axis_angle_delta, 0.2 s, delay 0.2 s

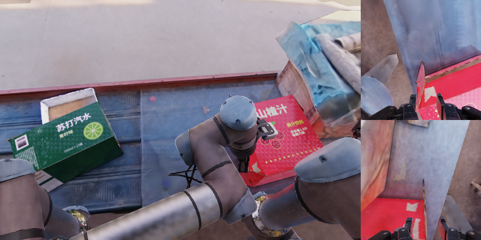R 326 -622 219, -6 29 -96, -98 -22 -1, 42. L 298 -206 268, -4 -28 -96, 97 -22 3, 33. Camera 60 25 995, 48 -4 -87, -8 -100 0

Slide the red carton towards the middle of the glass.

right position: 0.0 0.0 -1.7; rotation: -0.08 0.18 0.98 3.1; gripper: 4.2
left position: -0.3 -2.2 -2.1; rotation: 0.11 0.03 -0.99 6.8; gripper: 3.7
